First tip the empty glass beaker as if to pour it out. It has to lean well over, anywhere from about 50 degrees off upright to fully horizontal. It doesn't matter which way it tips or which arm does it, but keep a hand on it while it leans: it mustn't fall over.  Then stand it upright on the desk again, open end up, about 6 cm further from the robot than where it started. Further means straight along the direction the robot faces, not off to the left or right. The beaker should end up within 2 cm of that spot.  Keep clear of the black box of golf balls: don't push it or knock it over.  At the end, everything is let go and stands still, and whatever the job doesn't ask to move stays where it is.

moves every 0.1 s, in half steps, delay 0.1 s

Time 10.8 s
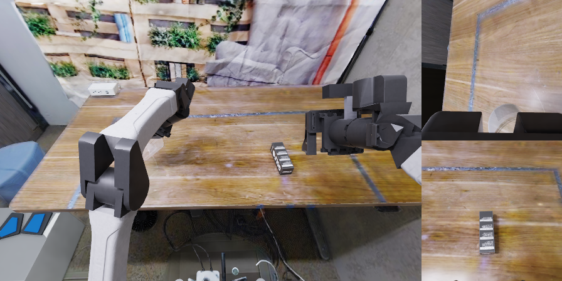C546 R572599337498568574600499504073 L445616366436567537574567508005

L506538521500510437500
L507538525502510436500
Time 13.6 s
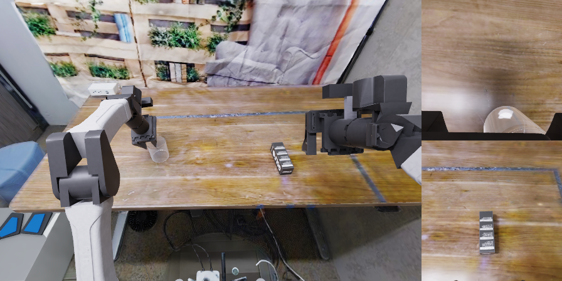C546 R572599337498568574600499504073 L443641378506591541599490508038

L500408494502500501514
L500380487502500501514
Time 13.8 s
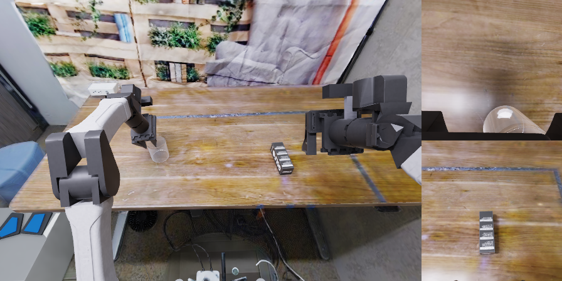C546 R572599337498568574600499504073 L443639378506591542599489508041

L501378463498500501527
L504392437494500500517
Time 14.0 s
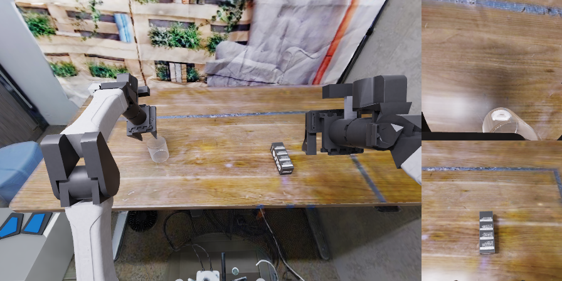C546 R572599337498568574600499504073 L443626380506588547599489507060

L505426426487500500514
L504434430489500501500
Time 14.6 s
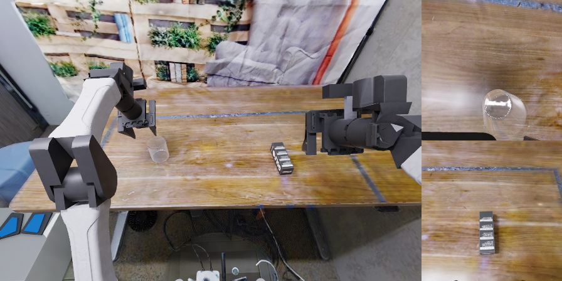C546 R572599337498568574600499504073 L443621373507591540599489508073

L499458481
L499458481
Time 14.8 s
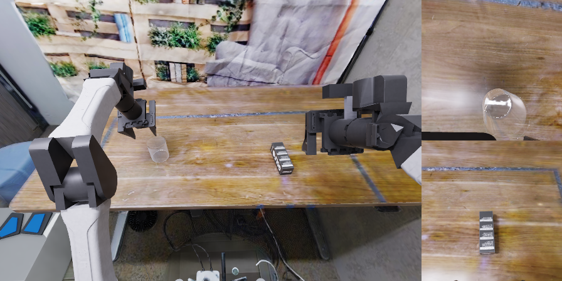C546 R572599337498568574600499504073 L443621372507591540599489508073

L498462485
L498472491
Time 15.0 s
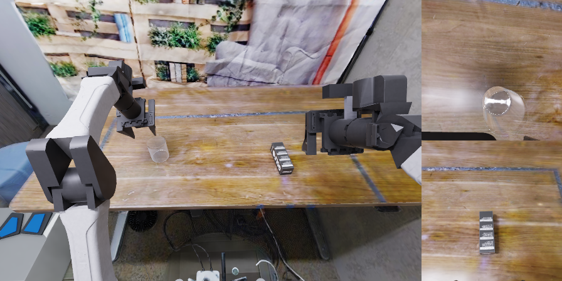C546 R572599337498568574600499504073 L443618371507591541599489508073

L497488497
hold
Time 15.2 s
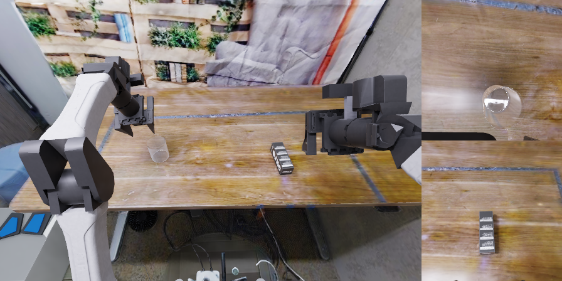C546 R572599337498568574600499504073 L444615370506591542599489508073

L497506503
L498506506
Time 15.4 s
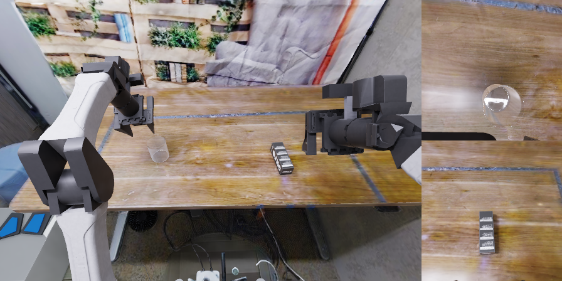C546 R572599337498568574600499504073 L444615370506591541599489508073

L498504506
L498504506
L498504506
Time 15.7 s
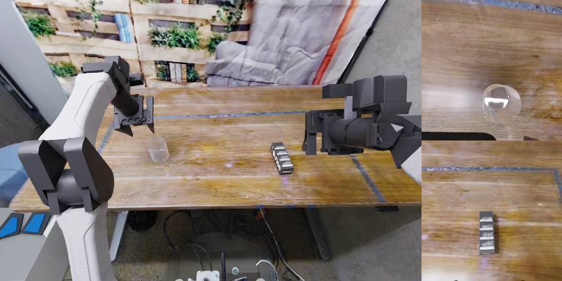C546 R572599337498568574600499504073 L444615370506591542599490508073

L499508504
L499510502
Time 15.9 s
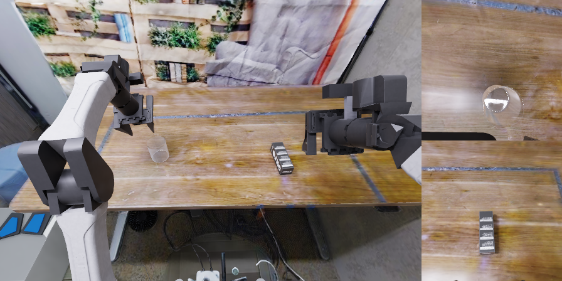C546 R572599337498568574600499504073 L444614370506590542599490508073

L501510502
L501510502
L499510502
L499510502
L499510502
L499508502
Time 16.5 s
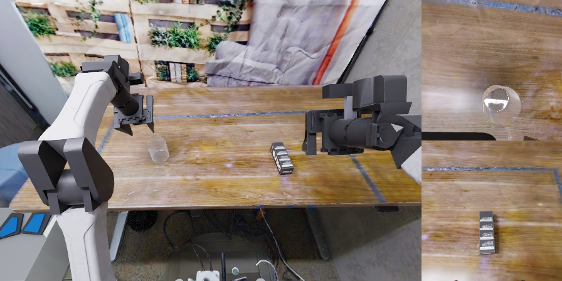C546 R572599337498568574600499504073 L444615370506591542599490508073

L499506502
hold
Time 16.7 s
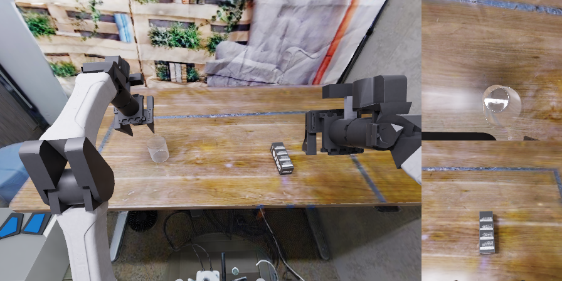C546 R572599337498568574600499504073 L444615370506591542599490508073

hold
hold
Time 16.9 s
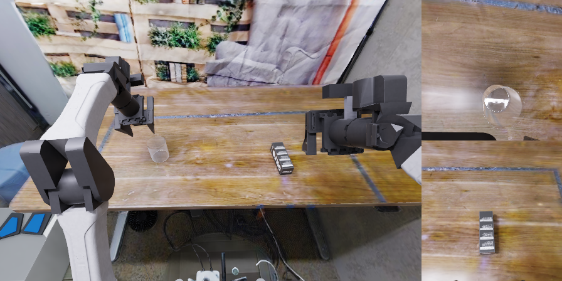C546 R572599337498568574600499504073 L443616370506591541599490508073

hold
hold
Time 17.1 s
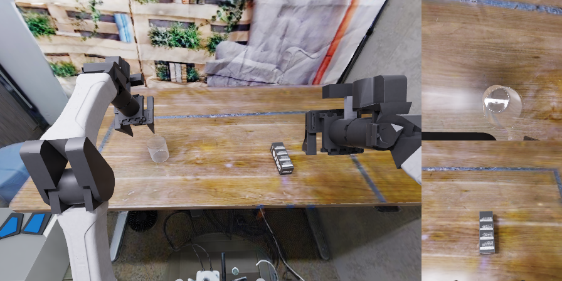C546 R572599337498568574600499504073 L443616370506591542599490508073

hold
hold
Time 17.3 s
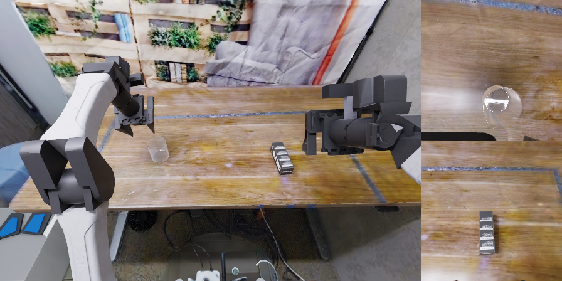C546 R572599337498568574600499504073 L443616370506591542599490508073

hold
hold
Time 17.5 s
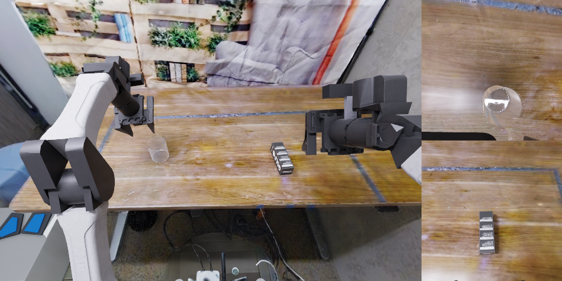C546 R572599337498568574600499504073 L443616370506591542599490508073

hold
hold
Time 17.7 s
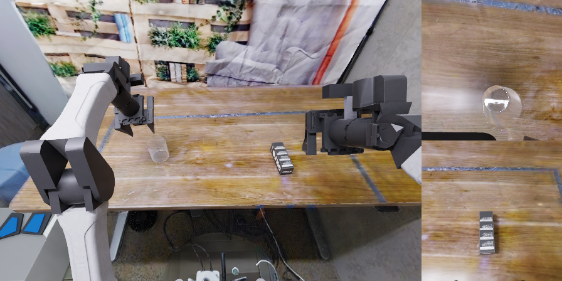C546 R572599337498568574600499504073 L443616370506591542599490508073

hold
hold
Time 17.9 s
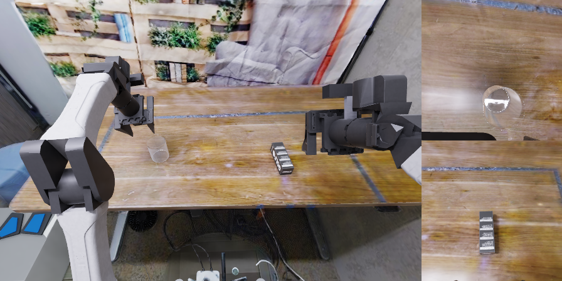C546 R572599337498568574600499504073 L443616370506591542599490508073

done
